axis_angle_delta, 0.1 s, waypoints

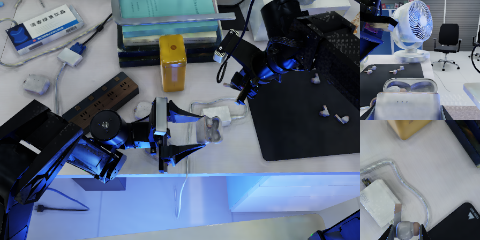R 376 -186 119, 27 32 -91, 80 -60 3, 23. L 269 -86 106, -9 -99 12, -100 9 1, 59. Camera 21 -2 688, 43 -7 -90, -11 -99 3

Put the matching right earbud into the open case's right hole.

right position: -9.6 5.0 3.8; rotation: -0.55 0.25 0.80 28.9; gripper: 1.7
left position: 0.0 0.0 0.0; rotation: 0.33 0.94 0.08 0.1; gripper: 1.9
